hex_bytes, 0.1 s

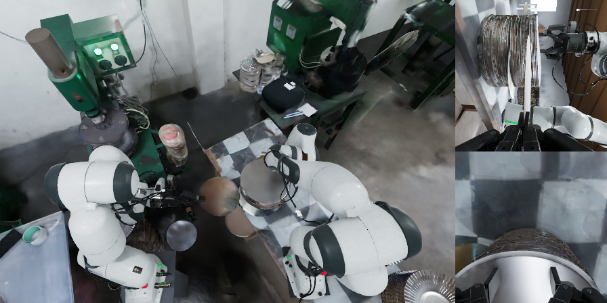R 252 1062 508, -7 100 -2, 48 2 -88, 65. L -118 1066 379, 100 6 -2, 6 -100 4, 2. Camera 1211, 0 86 51, 100 0 0

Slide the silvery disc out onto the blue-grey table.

8008008008008008004747DE7D97527E48447F5FF7
